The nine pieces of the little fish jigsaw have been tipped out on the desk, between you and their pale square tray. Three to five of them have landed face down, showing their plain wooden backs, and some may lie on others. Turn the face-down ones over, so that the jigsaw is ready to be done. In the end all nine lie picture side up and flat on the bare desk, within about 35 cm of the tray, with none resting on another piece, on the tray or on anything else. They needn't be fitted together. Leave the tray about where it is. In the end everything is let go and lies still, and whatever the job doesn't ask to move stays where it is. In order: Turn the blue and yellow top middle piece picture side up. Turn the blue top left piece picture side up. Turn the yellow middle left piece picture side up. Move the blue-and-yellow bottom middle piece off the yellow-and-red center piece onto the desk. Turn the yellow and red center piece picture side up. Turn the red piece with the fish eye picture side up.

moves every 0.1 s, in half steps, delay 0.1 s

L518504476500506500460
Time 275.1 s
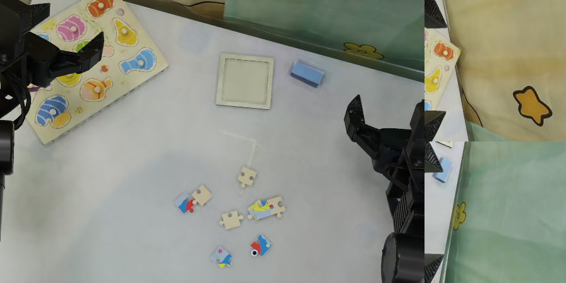C579 R574721312507559580600500491103e554654180 L443720348540557572587500451103e425655220

L537510453500512500460
L546516435498516501460e467492457
L528514457498510501460e458490474
L521512457499510502473
L534512449501512502483
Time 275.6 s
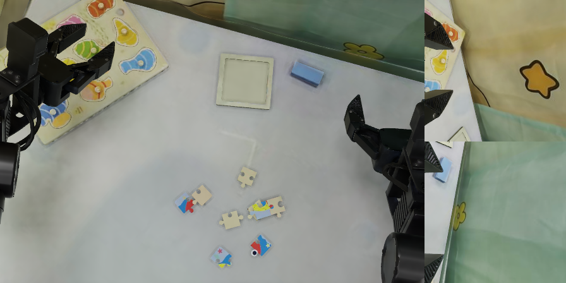C579 R574721312507559580600500491103e554654180 L450722338546557568583500444051e420654214

L545516436500516500493e464486468
L528512457498510501500e458486485
L521514457499510502500
L536512451501514502500
L545518436498516501500e473486478
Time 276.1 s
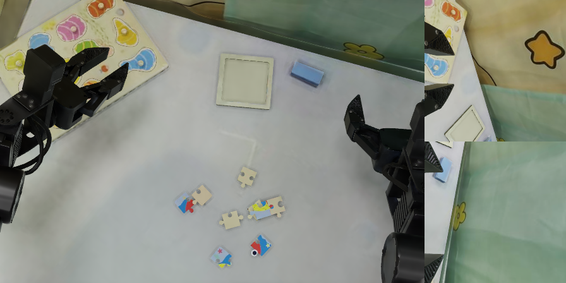C579 R574721312507559580600500491103e554654180 L459724327553557563577500436040e414651209

L526510460498510501500e470488490
L522512461501510502500
L536512451502512499500
L545520436498514501500
L526516458498510501500e479490493
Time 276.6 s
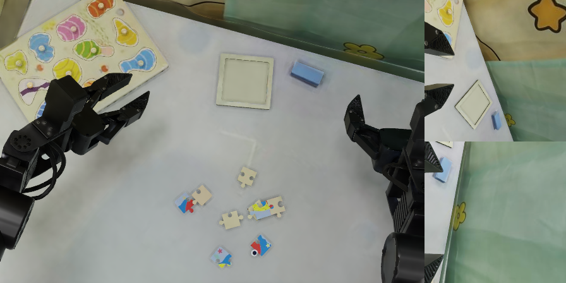C579 R574721312507559580600500491103e554654180 L468727315559557557569500428040e411649205

L528512459500510500500e479490498
L532514450501514502500
L542522434498516501500
L524514458498508501500
L524514460498508501500
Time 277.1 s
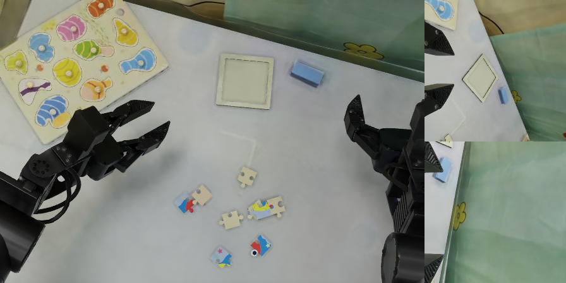C579 R574721312507559580600500491103e554654180 L476730304565557551562500421040e408648203

L534516451501512502500
L545520438500516500500e491496498
L526516460498510501500e490496503
L522516461498510501500
L533518454500512500500
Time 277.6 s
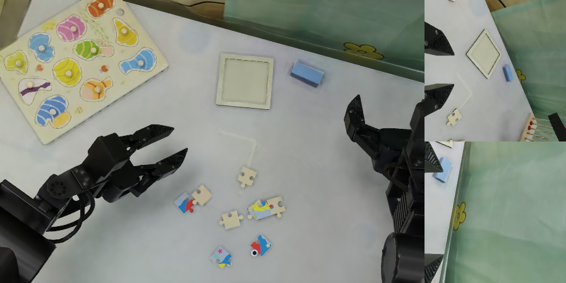C579 R574721312507559580600500491103e554654180 L484733293569557545554500416040e408647202

L542524441500514500500
L525516462498508501500
L527514463498508501500
L535520453500512500500
L546524440500516500500
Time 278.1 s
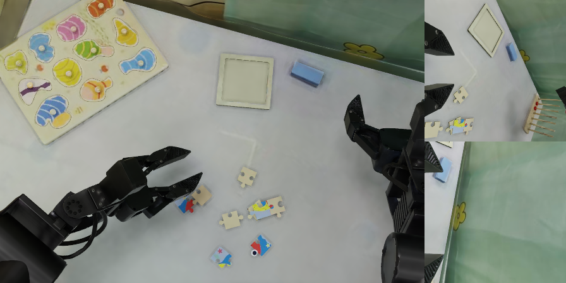C579 R574721312507559580600500491103e554654180 L492738282573557537546500411040e409648201

L528516465500508500500
L529514469500508500500
L536522457500512500500e504506515
L540524450500514500500e507508517
L524518468500510500500
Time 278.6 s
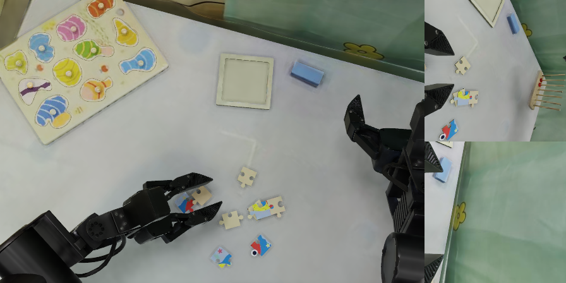C579 R574721312507559580600500491103e554654180 L501743270576557530536500407040e411649202

L517516479500508500500
L519518478500506500500
L521516478500506500500
L518514483500506500500
L515510487
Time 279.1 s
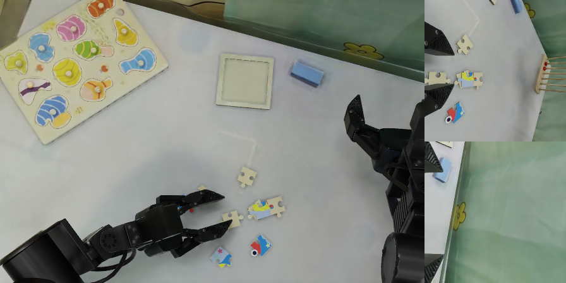C579 R574721312507559580600500491103e554654180 L505747263578558524530499405040e413650204

L512508490502504499500e498504517
L512506490e497502518
L506508492
L506508492500504500500
L506508492
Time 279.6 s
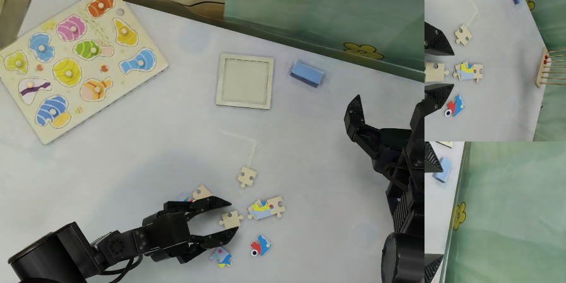C579 R574721312507559580600500491103e554654180 L508749260579557522527500404040e414651207

L507504496
L506500498
hold
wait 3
L498504501
L494510500500502500500
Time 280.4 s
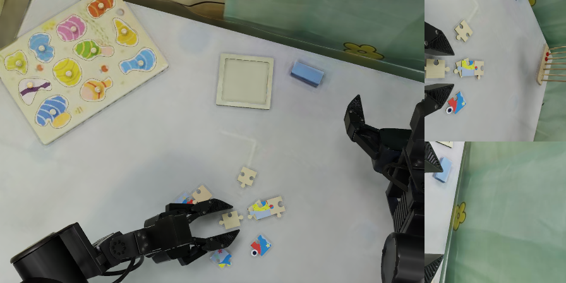C579 R574721312507559580600500491103e554654180 L509750259579557521526500404040e415651207

L491514498500504500500
L492512500
L494510500
L498510499
L500510500e500502515
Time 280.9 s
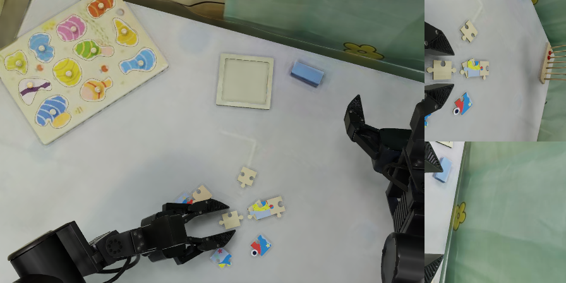C579 R574721312507559580600500491103e554654180 L507753259580557520525500403040e415652210

L500508500e498502517
L498508501
L496510501
L496508501
L498506501
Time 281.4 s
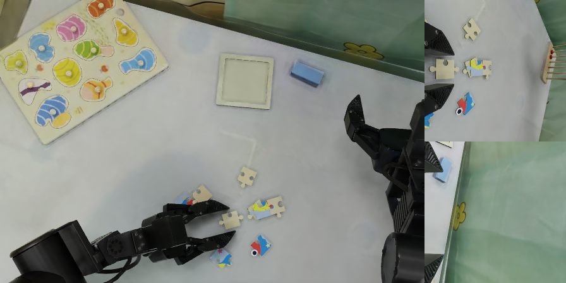C579 R574721312507559580600500491103e554654180 L507755259580557520525500403040e416653212

L500506500
L500508500
L500508500
L500500500
L500500500
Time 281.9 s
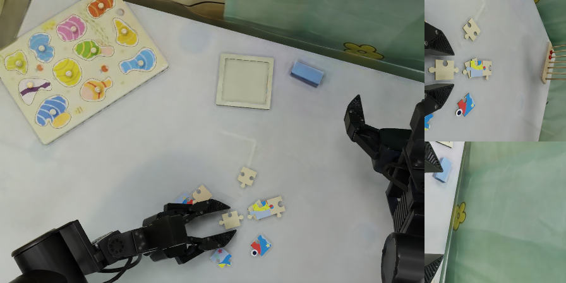C579 R574721312507559580600500491103e554654180 L508755259580556520525500403040e417653213

hold
L495502497
L495504497500500500472
L495504497500500500472
L496506499500500500479
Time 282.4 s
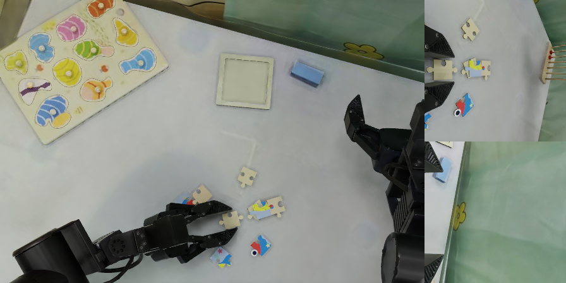C579 R574721312507559580600500491103e554654180 L508755259580556520525500403030e417653213

L498504499500500500486
L498504499500500500486
L498504499499500502486
L498504499
L495504497
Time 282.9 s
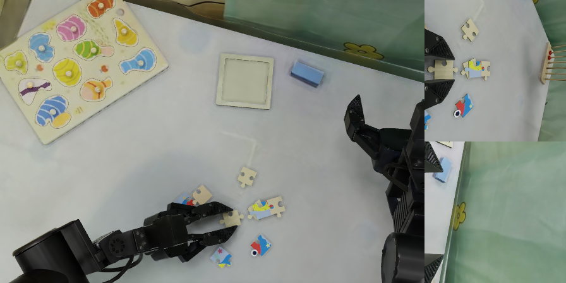C579 R574721312507559580600500491103e554654180 L508755260580556521525500403027e417653213

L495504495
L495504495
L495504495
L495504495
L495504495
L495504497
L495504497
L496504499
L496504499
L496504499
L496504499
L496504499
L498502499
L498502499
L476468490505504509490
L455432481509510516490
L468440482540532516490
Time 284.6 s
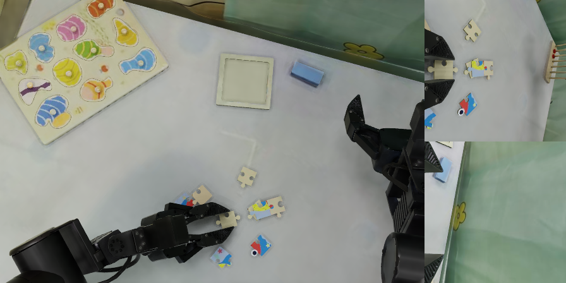C579 R574721312507559580600500491103e554654180 L505752259577560520523503403027e413651212

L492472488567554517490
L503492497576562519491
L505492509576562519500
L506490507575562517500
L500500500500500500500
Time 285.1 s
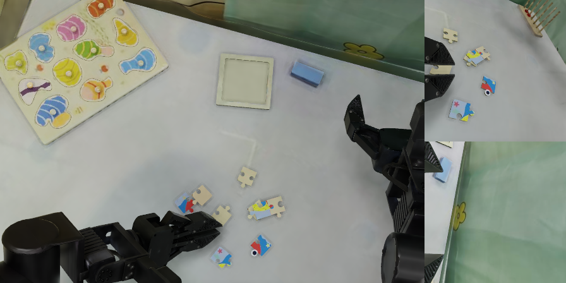C579 R574721312507559580600500491103e554654180 L501748256575563520472558423012e401647215

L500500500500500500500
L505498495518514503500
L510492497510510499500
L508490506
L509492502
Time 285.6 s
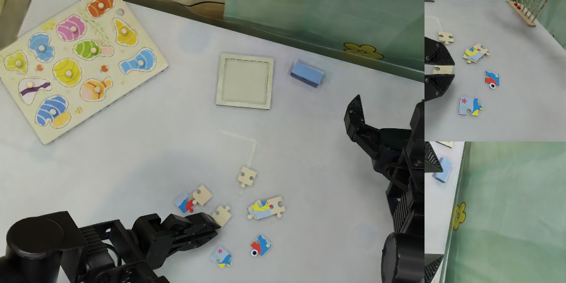C579 R574721312507559580600500491103e554654180 L500749256575563520466562429012e400646217

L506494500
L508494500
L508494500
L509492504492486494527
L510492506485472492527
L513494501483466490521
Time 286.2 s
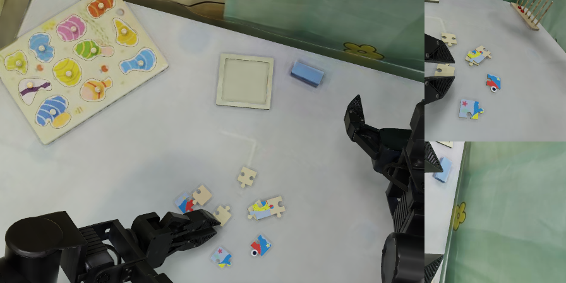C579 R574721312507559580600500491103e554654180 L500749258574563522472560425025e400646216

L516492498482468488508
L515492500482468486500
L514492505482466486500
L511494503482466486500
L513494501484466486500
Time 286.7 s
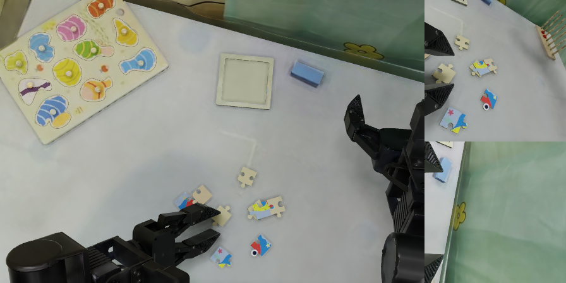C579 R574721312507559580600500491103e554654180 L501749259571561534501548412039e404647207

L511494501484466486500
L511494501482466486500
L509496504484466486500
L510494506486466485500
L511494503485466483500
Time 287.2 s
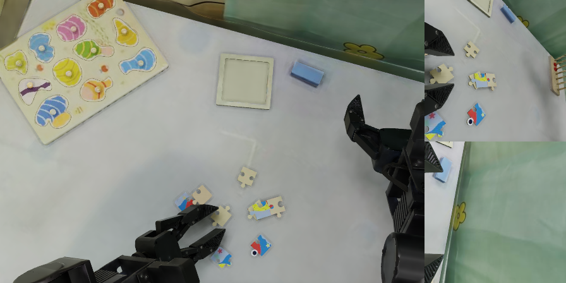C579 R574721312507559580600500491103e554654180 L502749260566560546532533411039e410648200

L511494503485466483500
L509496504485468483500
L510496506486468481500
L508498506486466481500
L507500504487466483500e522506498
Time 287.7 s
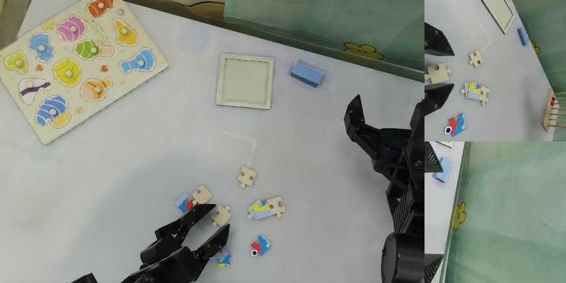C579 R574721312507559580600500491103e554654180 L502749261559558556560515421039e417648194

L509498504486466481500e519506503
L511498503488470480500
L510496506495482489500
L510494506499492496500
L504494507
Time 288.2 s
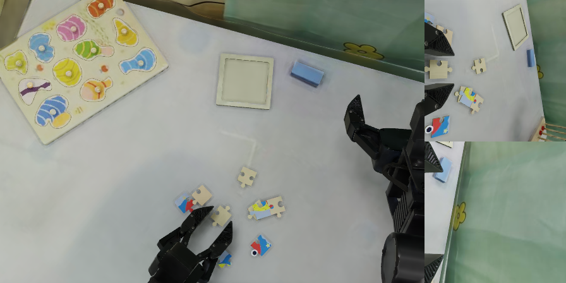C579 R574721312507559580600500491103e554654180 L503750261552557563577500436039e422649193

L504494505
L504494505
L504494505
L505494505
L505494505
L505492505e496502507
L504492507e496502507
L506492507
L505492509
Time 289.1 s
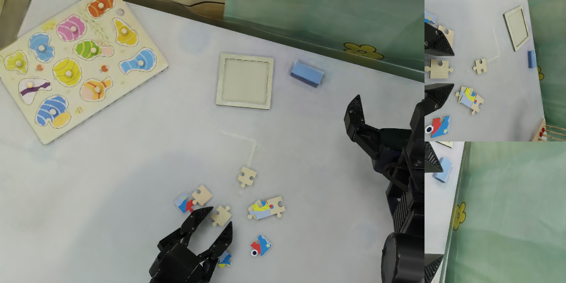C579 R574721312507559580600500491103e554654180 L503750260552557563578499437039e422649193

L504492507
L504492507
L504492507
L504494507
L504494507
L506492507
L506492507
L504494507
L506492507
L506492507
L504494505
L504492505
L506492507
L505508505501504498500
L507522504502506499500
L506520507
L513508509e505512532
L510502508e498510532
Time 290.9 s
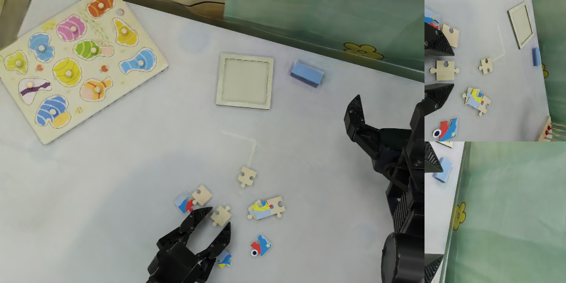C579 R574721312507559580600500491103e554654180 L502755260553558562576500435039e424651196

L507500509
L505498509
L504498507
L504498507501500498473
L505496505501500498473e497502511
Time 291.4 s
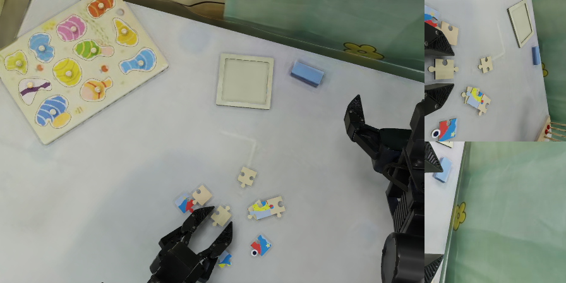C579 R574721312507559580600500491103e554654180 L503755261554557562576500435036e424652200

L505498503499498498479
L504498501500500500486
L502498501500500500486
L502498501500500500486
L501462502
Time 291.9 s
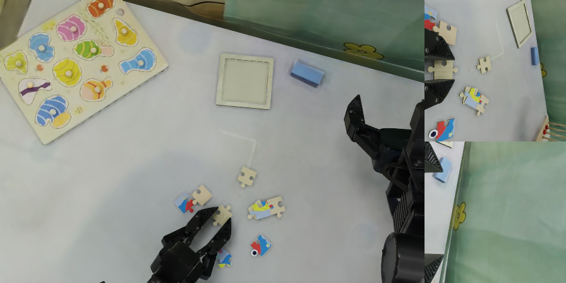C579 R574721312507559580600500491103e554654180 L503755261554556563576500435027e423652201

L501424502
L502436499
L501474498
L500496500
L501494504
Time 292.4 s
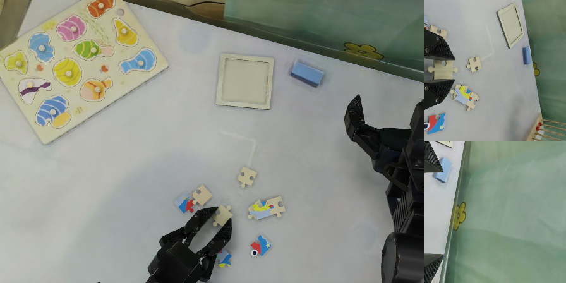C579 R574721312507559580600500491103e554654180 L503747261554557562575500434027e415649197

L501494504
L504494505
L504494505
L504492505
L504492505
L504494505
L501494504
L504494505
L504494505
L504494505
L504494505
L504494505
L504494505
L504494505
L503494503
L503496503
L502496501
L502496501
L502496501
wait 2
L501498502524524527490
L501498502546548554490
L501498504553558564490
L502494508553560564490
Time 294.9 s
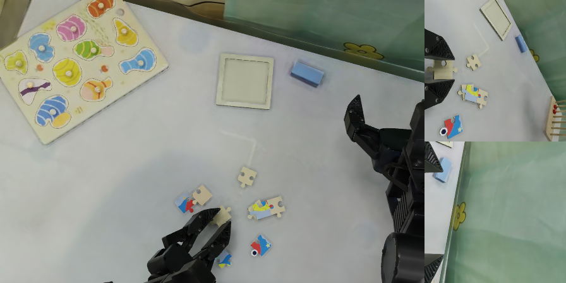C579 R574721312507559580600500491103e554654180 L503747260553558562556532423027e412649201

L504492505552560562490
L504494505554560562490
L505496503552560562490
L507498502552560562490
L505496503552560560490
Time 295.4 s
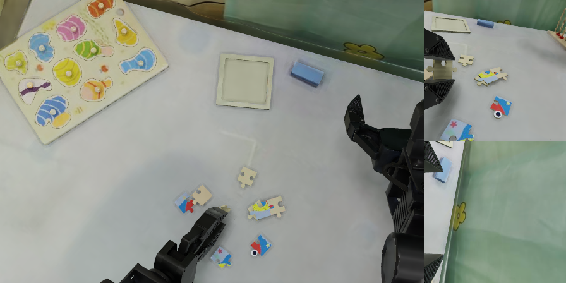C579 R574721312507559580600500491103e554654180 L503746261552559562480579442027e409650210

L502500501552560562490
L499502504553560564490
L500502506553562564490
L498500509555562564490
L495500514555562564490e495496564
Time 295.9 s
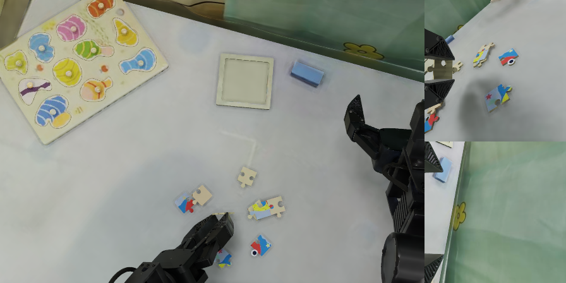C579 R574721312507559580600500491103e554654180 L504746260552560561421561507027e411651222

L497502511552562562490e491490567
L494500516552560562490
L501506512536542540490
L507514509519520517490
L501522498511510511490
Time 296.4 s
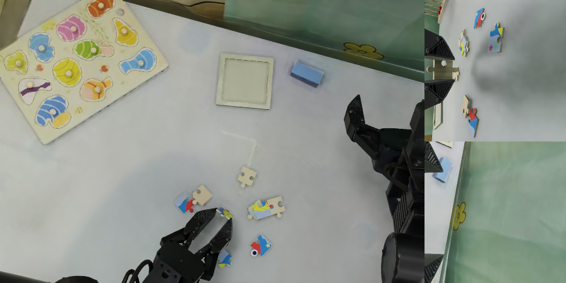C579 R574721312507559580600500491103e554654180 L503748260552561560420509560027e411650236

L506520490508510508490
L503514495506506507490
L501510498504504505490
L504502499502502501519
L502500501502502499519
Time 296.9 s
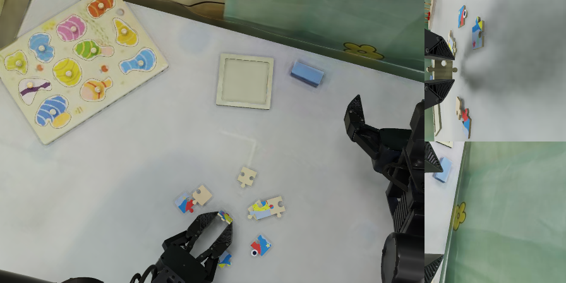C579 R574721312507559580600500491103e554654180 L504751259552561560424500565028e414651236

L501500502500500500516
L501500502500500500506
hold
hold
hold
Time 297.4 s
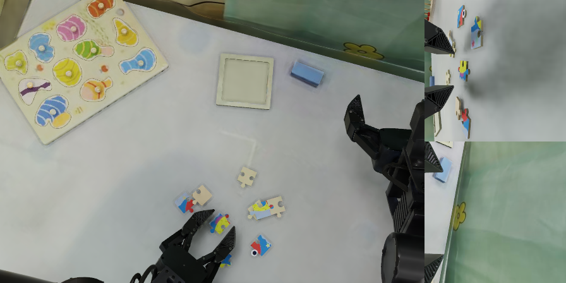C579 R574721312507559580600500491103e554654180 L504752259552561560424500565044e414651236

hold
L501478502
L500458500
L499468502
L497490503
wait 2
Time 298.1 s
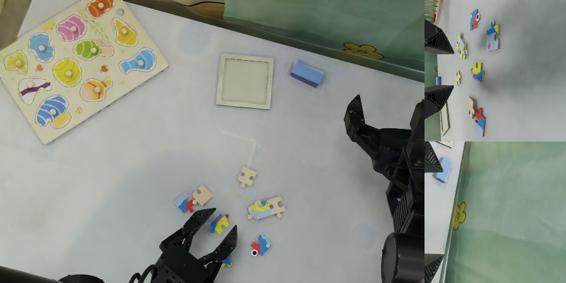C579 R574721312507559580600500491103e554654180 L504746259552560560424501565044e411650237

hold
L498500501476474471495
L498500501453448442495
L490506494443436437500
L494506485441436435500
L499502488440436434500
L499500488440436434500
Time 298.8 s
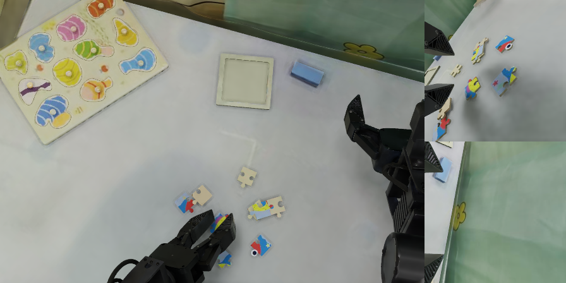C579 R574721312507559580600500491103e554654180 L504746260555559559421560512040e410651225

L500496492440436434500
L500496494440438434500
L498496499440438434500
L494498502438438434500
L492500502439438436500
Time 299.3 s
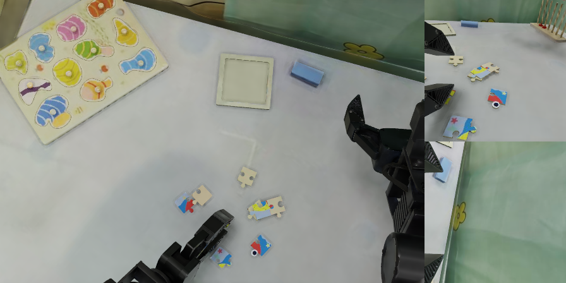C579 R574721312507559580600500491103e554654180 L505746259558558558483578440040e408650213

L490500503439438436500
L492502500437438437500
L490506501435440439500
L476506519455458458500
L462506535478478479500e498496486
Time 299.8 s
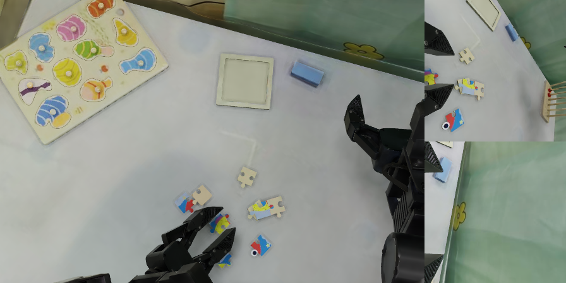C579 R574721312507559580600500491103e554654180 L504745260560556557554524419040e408648206

L461504540487486489500
L471506524492490494500
L481508515492492494500
L481514515492492494500
L482514517494492493500
